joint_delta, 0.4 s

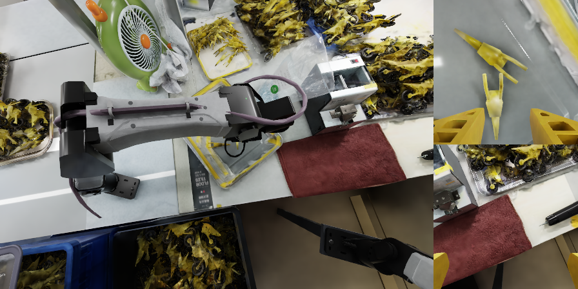R joints -12 77 98 -83 -5 -11, 280 -443 303, 47 -1 -88, 0 -100 1, 94. L joints -63 131 111 -63 -16 -77, 260 1 56, 30 2 -95, 26 -96 6, 35. Camera 78 2 540, 24 13 -96, 23 -97 -7

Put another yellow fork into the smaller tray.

R500500500500500500501 L477470451517483473501
